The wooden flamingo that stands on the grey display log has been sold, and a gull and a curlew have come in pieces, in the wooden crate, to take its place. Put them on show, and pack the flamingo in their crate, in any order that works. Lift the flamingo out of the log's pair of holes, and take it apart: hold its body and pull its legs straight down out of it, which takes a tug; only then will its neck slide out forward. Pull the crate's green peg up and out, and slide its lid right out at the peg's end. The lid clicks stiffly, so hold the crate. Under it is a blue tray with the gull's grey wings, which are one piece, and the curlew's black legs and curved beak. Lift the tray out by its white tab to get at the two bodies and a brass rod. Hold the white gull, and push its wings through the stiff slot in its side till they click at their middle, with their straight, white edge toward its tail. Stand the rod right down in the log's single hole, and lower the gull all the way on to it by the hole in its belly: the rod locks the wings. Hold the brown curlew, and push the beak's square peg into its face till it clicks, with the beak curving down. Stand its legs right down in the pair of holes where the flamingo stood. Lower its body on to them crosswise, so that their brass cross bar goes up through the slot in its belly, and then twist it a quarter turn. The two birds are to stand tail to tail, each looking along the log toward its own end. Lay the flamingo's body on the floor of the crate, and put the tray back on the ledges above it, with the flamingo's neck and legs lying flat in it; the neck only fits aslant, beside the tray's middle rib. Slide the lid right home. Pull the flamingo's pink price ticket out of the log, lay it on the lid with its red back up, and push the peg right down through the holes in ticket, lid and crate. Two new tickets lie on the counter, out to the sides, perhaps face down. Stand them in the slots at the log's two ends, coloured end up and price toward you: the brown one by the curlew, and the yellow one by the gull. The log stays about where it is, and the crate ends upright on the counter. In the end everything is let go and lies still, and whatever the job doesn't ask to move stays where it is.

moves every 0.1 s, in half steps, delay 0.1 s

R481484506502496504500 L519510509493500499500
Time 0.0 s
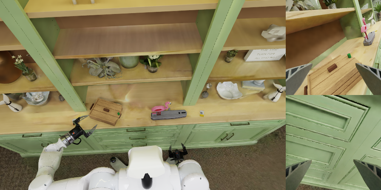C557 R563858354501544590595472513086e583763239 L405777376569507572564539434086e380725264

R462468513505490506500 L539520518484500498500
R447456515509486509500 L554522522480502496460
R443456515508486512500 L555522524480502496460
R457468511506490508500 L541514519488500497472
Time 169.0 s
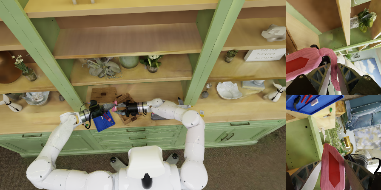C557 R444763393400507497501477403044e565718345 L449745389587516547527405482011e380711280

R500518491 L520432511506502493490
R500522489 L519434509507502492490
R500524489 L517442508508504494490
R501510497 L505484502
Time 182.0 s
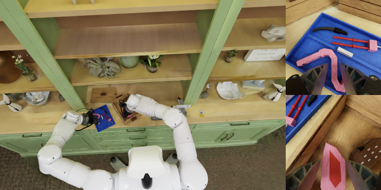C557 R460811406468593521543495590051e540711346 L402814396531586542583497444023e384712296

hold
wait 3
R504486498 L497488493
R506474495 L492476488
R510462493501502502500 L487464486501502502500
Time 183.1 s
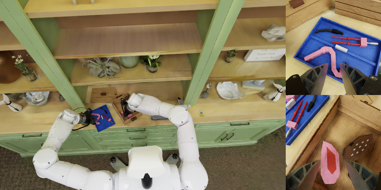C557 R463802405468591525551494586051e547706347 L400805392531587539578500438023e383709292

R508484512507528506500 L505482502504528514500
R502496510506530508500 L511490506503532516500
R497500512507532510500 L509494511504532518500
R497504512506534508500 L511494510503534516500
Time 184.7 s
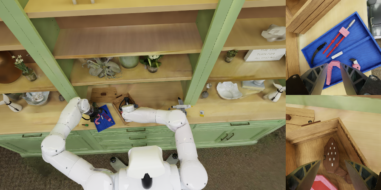C557 R465801418490577562598499518051e544718346 L408800398515596523488525404023e390702306

L509496509504534518500
L515496509503534516500
L514496511503534516500
L514494511503534516500
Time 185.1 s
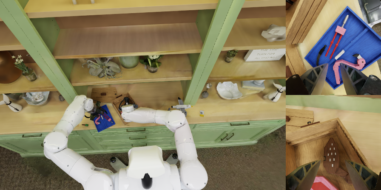C557 R465801418490578562599499517051e543718346 L409799400509597523466524409023e393700309

L513496509503532516500
L509498505502520510500
L509498505502520510500e502504504
L508496507502526514500
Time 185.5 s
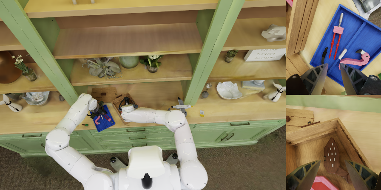C557 R465801418490578562599499517051e543718346 L411798401504597523447522418023e394698311

L512498503501518508500
L510498502501514506500
L506496504501518508500
L507498506501516506500
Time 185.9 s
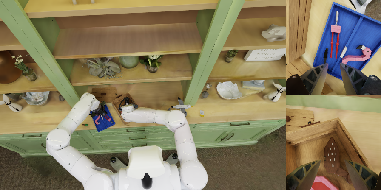C557 R464801418490578562599499517051e543718346 L412798402500597524436518426023e395698312

L506500504500510504500
hold
hold
hold
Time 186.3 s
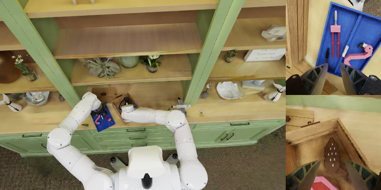C557 R464801418490578562599499517051e543718346 L413798403499597524431517430023e396698313

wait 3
R498508505
R496518511
R497528517
R498536521
R500536524
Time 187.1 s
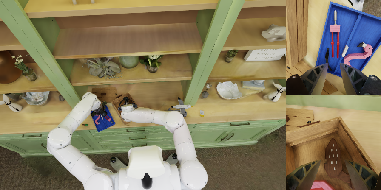C557 R463805420489577562599500517051e540720345 L413798403499597524431516430023e396698313

R500536524
R501530522
R500524515
R502516510
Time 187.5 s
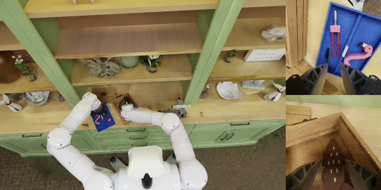C557 R462811425489578562599500517051e536724344 L413798403499597524431516430023e396698313

R502510505
R502506504499498498460
R500502500499498498460
R503500501499498498461
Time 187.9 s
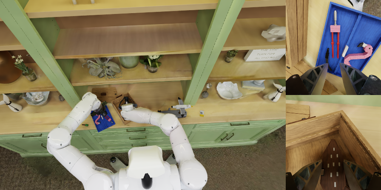C557 R462812426489578562599500517040e535725344 L413798403499597524431516430023e396698313

R502502499499498498461
R502502499502500499461
hold
hold
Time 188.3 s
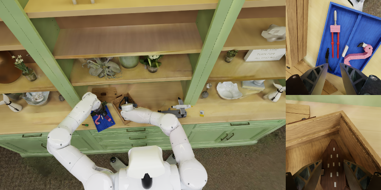C557 R462812426489578562598500517040e535725344 L413798403499597524431516430023e396698313

R503492501
R503480501
R501458502
R499442503
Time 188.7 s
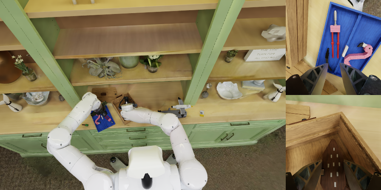C557 R463810425490578562598499517040e535724344 L413798403499597524431516430023e396698313

R497432503e520480506
R497430503e520482506
R496446502
R496462502
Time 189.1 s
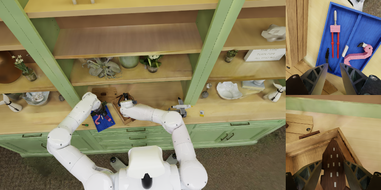C557 R463799426490578562598499517040e538720345 L413798403499597524431516430023e396698313

R498482501
R498492501
hold
hold
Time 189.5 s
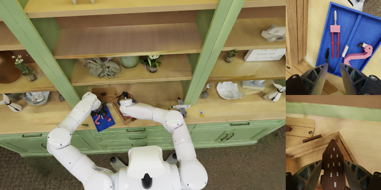C557 R463795426490578562598499517040e541718346 L413798403499597524431516430023e396698314

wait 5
R514480492501492506490 L505504506501504506500
R527462481503486512490 L512510512502510514500
R541448479507484515490 L518516516502512519521
R537446470507480516490 L519518513500512520521
R529460476506486513490 L513514509499508513512
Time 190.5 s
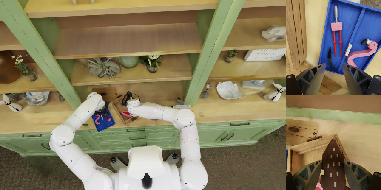C557 R468788422478575563596506527040e556715346 L415799406491596526425510435037e399697317

R532464474506486513490 L510512507500506511500
R535460467506482517490 L506512508501506513500
R550456471506484517490e608504462 L510512508501506513500
R551460466506486519490e604510453 L508508507500504509500
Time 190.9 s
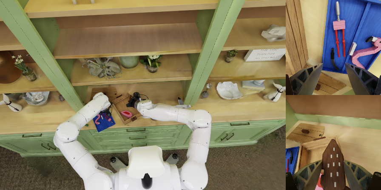C557 R476780417463569562591515538040e576712342 L417802408484595527421504439043e403697321

R550466460505486520490 L504506505499504507500
R554472458506486519490 L502504504501504506500
R554472460507486521490 L500504500
R557478457505488522490 L499504498
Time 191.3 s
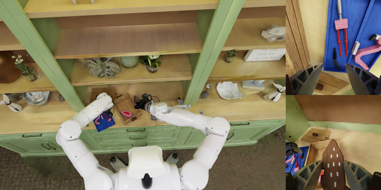C557 R486772410447559561584525549040e595713331 L419802409480594528419501441043e406698323

R560480458505490520490
R538490472503494512490
R539490474503494512490
R539484465503490516490
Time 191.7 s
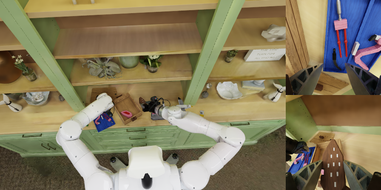C557 R495767403436550559577533556040e609713317 L418803409480594528419500441043e406698323

R552488470503492516490
R534494478502494510490
R528496483501496508490
R522492481501494508490
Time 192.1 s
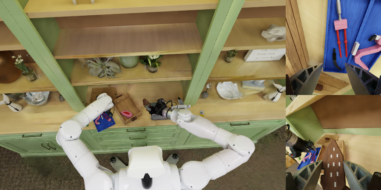C557 R503764398429542556570538561040e615713306 L418803409480594528419500441043e406698323

R524496485501496508490
R518498487502498505490
R515500489502498504490
R511500491
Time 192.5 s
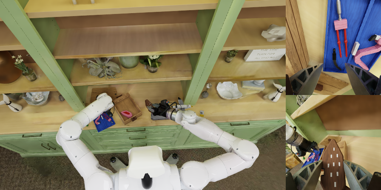C557 R507762395425537555566540563040e617713300 L418803409480594528419500441043e406698323

R510500493500498504490
R509498491
R512500492502498504490
R512500492
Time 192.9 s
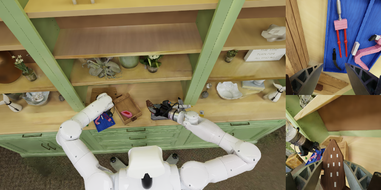C557 R509761393423535554564541565040e618712298 L418803409480594528419500441043e406698323

R506504495
R504504498
R499504498
R499504498
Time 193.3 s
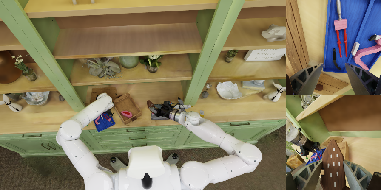C557 R510761393423534554564541565040e619712296 L418803409480594528419500441043e406698323

R499504498
R499504498
R499504498
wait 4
L498506501500500500476
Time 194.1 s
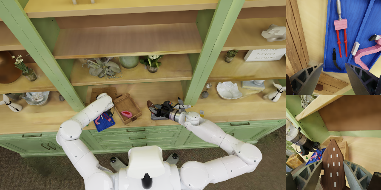C557 R510761393423534553564542565040e619712296 L418803409480594528419500441043e406698323

L497510503500500500476
L495514502498498501486
L495514502
L496512502
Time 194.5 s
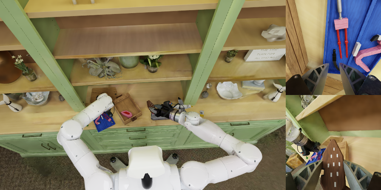C557 R510761393423534553563542565040e619712296 L418805409480594528419500441020e406699324

L496512502
L495512504
L495512502
L495512502
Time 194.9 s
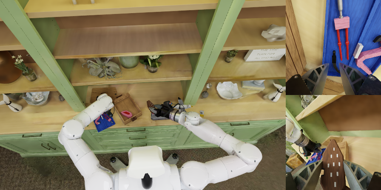C557 R510761393423534553563542565040e619712296 L417807410479594527420500441020e407700324

L495514502
L496512502
L496512502497500499500
L495512504
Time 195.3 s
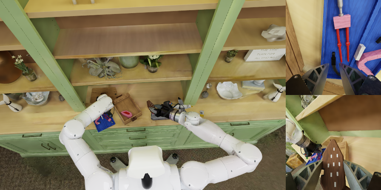C557 R510761393423534553563542565040e619712296 L417810410480594527420500441020e408702325

L495510504
L497510503
L497512503
L497512503
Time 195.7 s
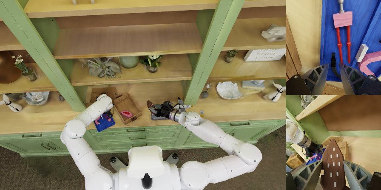C557 R510761393423534553563542565040e619712296 L416812411480594527420500440020e408703326

L497512503
L495514504
L496512502
L496510502
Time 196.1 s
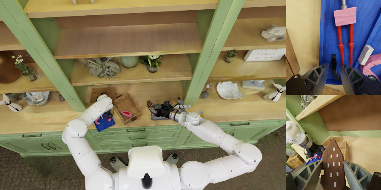C557 R510761393423534553563542565040e619712296 L416815412480594527420500440020e409705327

L498508501
L498508501
L497508499
L500500500
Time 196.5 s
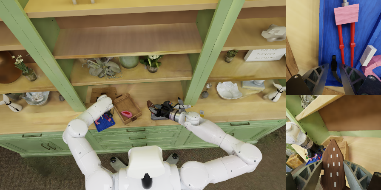C557 R510761393423534553563542565040e619712296 L415816413480594527420500441020e410705327

L500500500
hold
hold
L499500498500500500480
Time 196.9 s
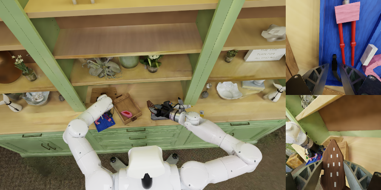C557 R510761393423534553563542565040e619712296 L415816413480594527420500441020e410706327

L499500498500500500480
L499502498500500500491
L499502498500500500491
L499502498500500500491
L499496498
L499490498
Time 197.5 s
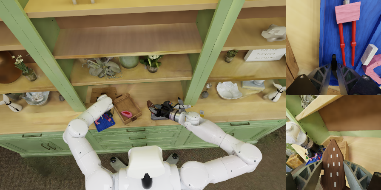C557 R510761393423534553563542565040e619712296 L415815413480594527419500441009e410705327

L499472498
L497458499
L499450503
L501450502
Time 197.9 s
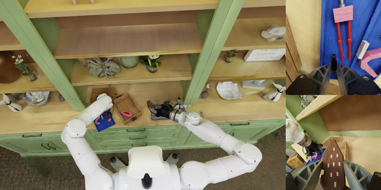C557 R510761393423534553563542565040e619712296 L415810412479594527419499441009e409703326

L501470502
L501488502
hold
hold
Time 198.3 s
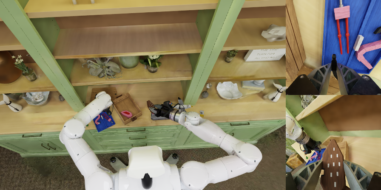C557 R510761393423534553563542565040e619712296 L415805413480594527419500441009e407700324

L518484492500498491491
L536472484501494482491
L547458479503492477491
L553456476502492475491
L538466483501496482491
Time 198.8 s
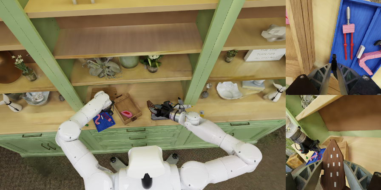C557 R510761393423534553563542565040e619712296 L423800409491596526422510438009e404698321

L537466485501496482491
L547462479501492478491
L552456479503492477491
L551456477503494477491
